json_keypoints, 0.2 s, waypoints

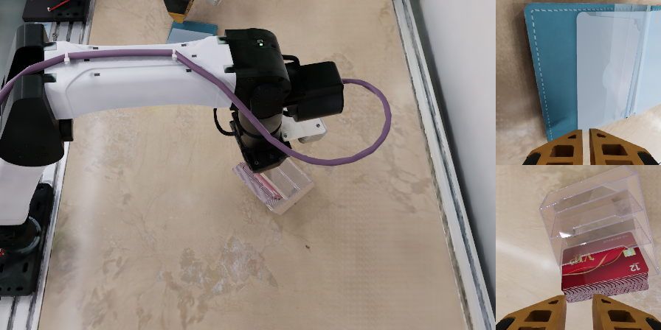R 414 -211 131, 4 12 -99, 36 -93 -10, 15. L 255 185 39, -10 -41 -91, -22 -88 42, 0. Camera 382 -537 753, 2 44 -90, 100 -3 1
{"right": {"points": [410.1, -225.1, 250.6, 408.1, -194.7, 133.2, 420.6, -227.3, 129.8]}, "left": {"points": [267.2, 234.2, 147.8, 252.4, 176.6, 43.1, 256.8, 194.2, 34.7]}}

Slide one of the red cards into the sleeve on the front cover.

{"right": {"points": [402.5, -195.7, 257.8, 386.4, -179.4, 138.0, 415.2, -212.3, 137.6]}, "left": {"points": [267.5, 234.2, 148.2, 252.6, 176.9, 43.4, 257.1, 194.5, 35.0]}}
